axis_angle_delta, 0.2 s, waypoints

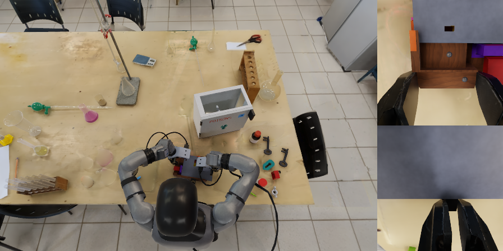R 233 -152 33, -2 -14 -99, 98 -17 0, 10. L 287 42 36, -4 -26 -96, -99 16 0, 53. Camera -12 -25 1024, 44 1 -90, 0 -100 -1

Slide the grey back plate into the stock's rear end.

right position: 0.4 1.6 0.2; rotation: 0.73 -0.54 0.42 1.7; gripper: 0.0
left position: 0.0 -0.1 0.0; rotation: 0.35 -0.51 0.79 0.6; gripper: 4.0
